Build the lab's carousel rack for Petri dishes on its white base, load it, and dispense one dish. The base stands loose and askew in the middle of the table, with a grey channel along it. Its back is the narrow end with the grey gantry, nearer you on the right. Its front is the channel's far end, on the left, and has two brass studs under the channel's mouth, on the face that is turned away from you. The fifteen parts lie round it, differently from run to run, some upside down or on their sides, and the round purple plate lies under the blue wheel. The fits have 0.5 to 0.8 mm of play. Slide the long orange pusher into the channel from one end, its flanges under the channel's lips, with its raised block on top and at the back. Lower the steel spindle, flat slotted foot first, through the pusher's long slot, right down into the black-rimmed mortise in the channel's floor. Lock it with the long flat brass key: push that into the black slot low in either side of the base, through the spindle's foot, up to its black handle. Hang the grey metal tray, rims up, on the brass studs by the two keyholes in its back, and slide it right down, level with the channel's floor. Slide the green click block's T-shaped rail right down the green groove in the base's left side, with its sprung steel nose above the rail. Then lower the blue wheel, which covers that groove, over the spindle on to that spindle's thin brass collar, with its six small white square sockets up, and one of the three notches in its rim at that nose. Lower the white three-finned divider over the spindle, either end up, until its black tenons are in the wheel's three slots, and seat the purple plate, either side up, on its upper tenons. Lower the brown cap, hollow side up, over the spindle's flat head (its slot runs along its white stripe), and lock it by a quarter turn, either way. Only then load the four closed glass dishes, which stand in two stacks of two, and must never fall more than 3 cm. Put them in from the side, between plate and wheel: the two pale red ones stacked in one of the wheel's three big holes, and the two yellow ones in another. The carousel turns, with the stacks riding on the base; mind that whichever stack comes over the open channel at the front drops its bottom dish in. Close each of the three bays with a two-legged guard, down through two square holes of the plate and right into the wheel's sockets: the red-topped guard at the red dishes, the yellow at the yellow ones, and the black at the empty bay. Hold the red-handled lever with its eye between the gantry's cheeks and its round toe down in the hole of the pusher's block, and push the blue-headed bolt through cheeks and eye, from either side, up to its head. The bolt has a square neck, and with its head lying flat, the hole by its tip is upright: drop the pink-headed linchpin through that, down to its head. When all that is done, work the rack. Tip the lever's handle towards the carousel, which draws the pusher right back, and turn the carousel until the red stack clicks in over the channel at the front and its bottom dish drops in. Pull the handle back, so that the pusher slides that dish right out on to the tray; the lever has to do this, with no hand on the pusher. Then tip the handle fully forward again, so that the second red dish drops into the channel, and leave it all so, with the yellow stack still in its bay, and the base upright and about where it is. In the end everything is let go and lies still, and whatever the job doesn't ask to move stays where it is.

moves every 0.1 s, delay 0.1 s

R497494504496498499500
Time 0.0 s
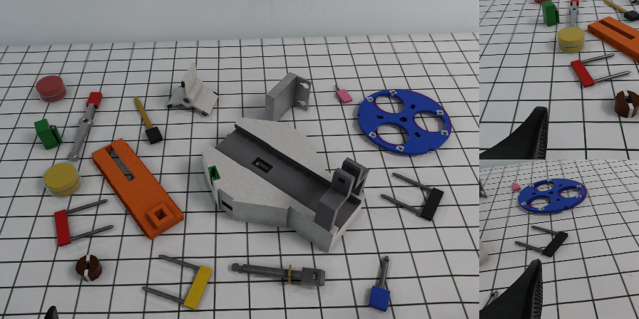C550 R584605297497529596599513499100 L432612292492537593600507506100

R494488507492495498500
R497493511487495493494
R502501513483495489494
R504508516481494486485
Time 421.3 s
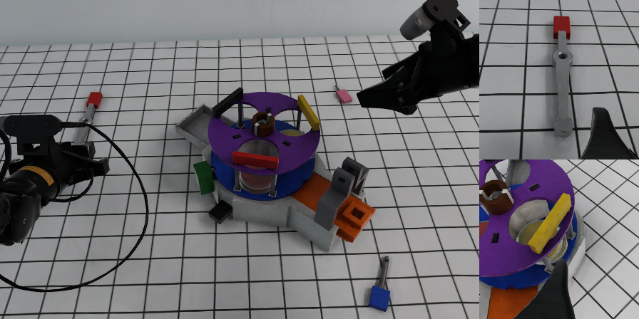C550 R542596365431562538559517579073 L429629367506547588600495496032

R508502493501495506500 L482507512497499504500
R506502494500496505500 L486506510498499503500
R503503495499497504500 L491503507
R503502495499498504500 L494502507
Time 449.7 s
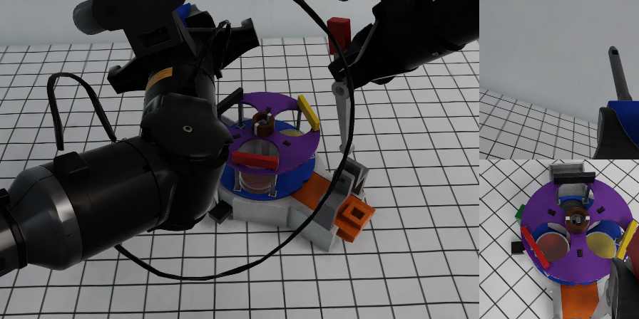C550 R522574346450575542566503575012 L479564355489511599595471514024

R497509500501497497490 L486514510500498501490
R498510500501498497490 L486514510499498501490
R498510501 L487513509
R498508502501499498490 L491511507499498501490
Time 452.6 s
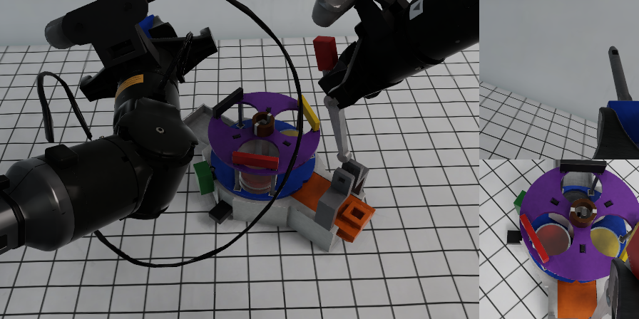C550 R521579346452578540563499578012 L470569359483511598594471520024

R502502498
R502502497
R502503497
R503504497
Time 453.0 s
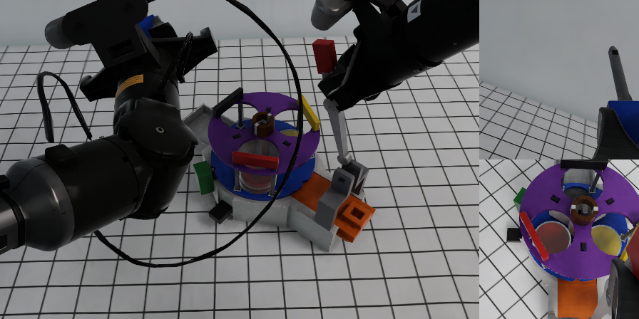C550 R521580346452578540563499578012 L470569359483511598594471520024

R503504497
R503504498
R504502499
R504503499
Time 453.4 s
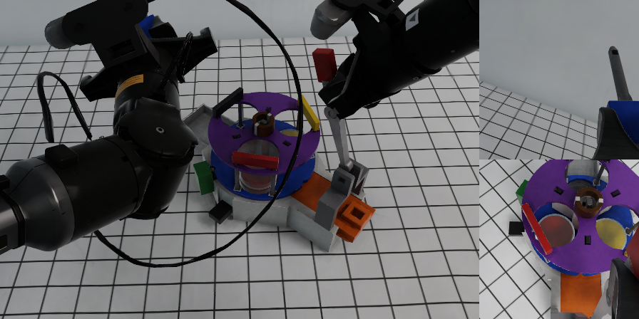C550 R522583345453580538562500578012 L470569359483511598594471520024

R504503499
R504502499
R503501499
R503498499501501503500
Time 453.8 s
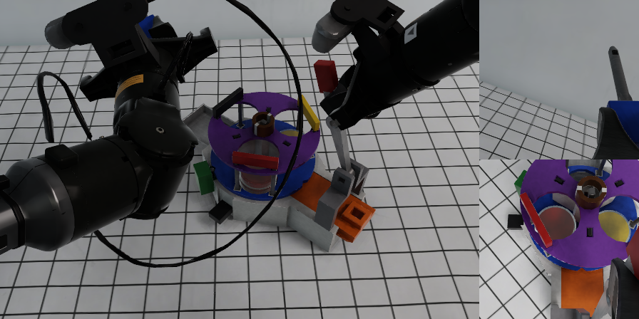C550 R522586344453580537562500578012 L470569359483511598594471520024

R502496500501501503500
R502493500501501502500
R501492500
R501492500
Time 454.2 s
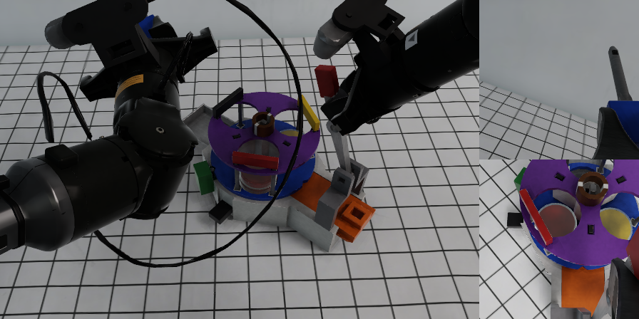C550 R523587344453580537562501579012 L470569359483511598594471520024

R501492500
R501493500
R501495501
R501497501
R501498501
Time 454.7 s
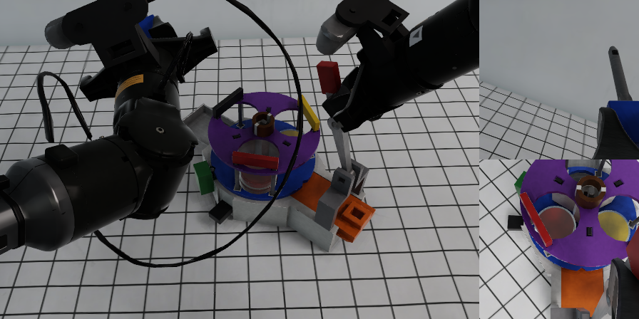C550 R523585344452579538562501578012 L470569359483511598594471520024

hold
hold
hold
hold
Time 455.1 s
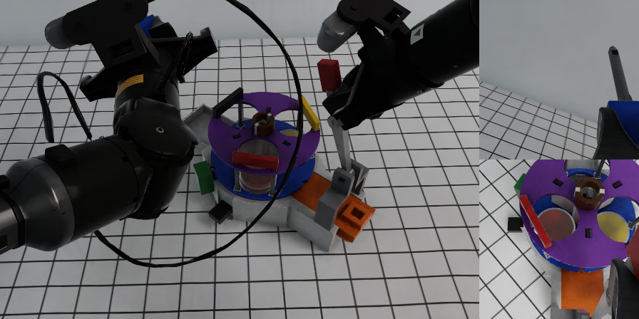C550 R523585344452579538563501578012 L470569359483511598594471520024

hold
R502508498
R504516496
R506523495
R506527495
R505528496
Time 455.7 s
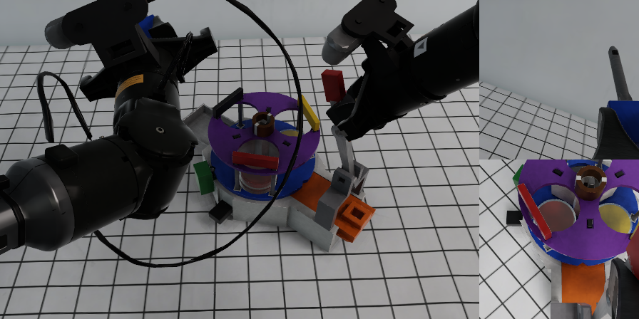C550 R525590343452579537563501578012 L470569359483511598594471520024

R505527496
R503519497
R504518497
R503517497
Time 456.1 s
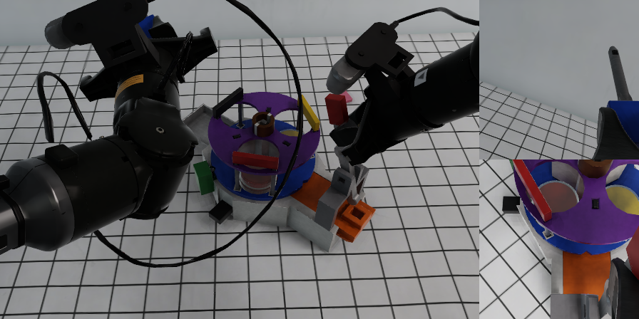C550 R526596341452579537563501578012 L470569359483511598594471520024

R503516498
R503514498
R502511499
R502509499
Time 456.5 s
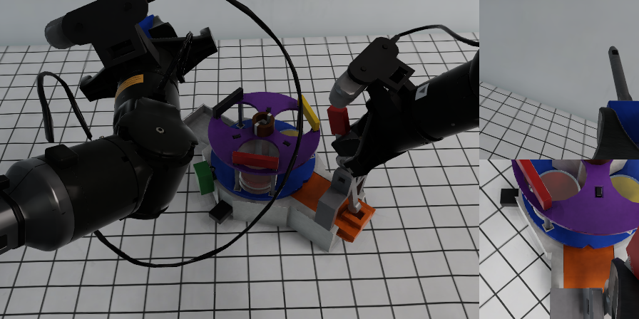C550 R527600341451579538562501578012 L470569359483511598594471520024

R501509499
R502510499
R502511499
R502514498
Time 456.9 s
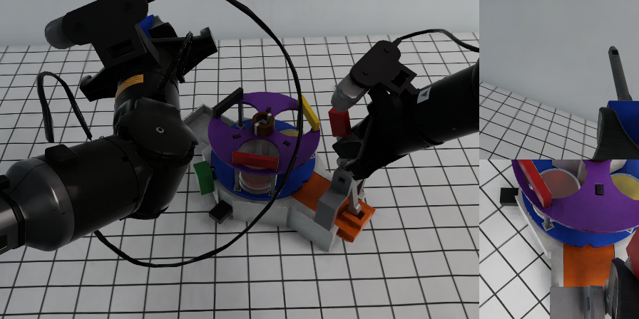C550 R527600340451578538563501578012 L470569359483511598594471520024

R503517498
R503518498
R503517498
R503516498
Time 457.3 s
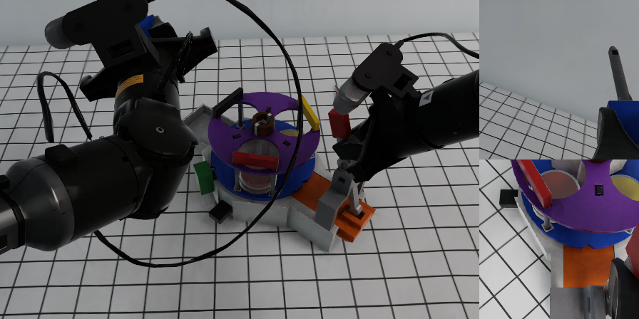C550 R528601340450578539562501578012 L470569359483511598594471520024

R502513499
R501511500
R501511500
R501509500
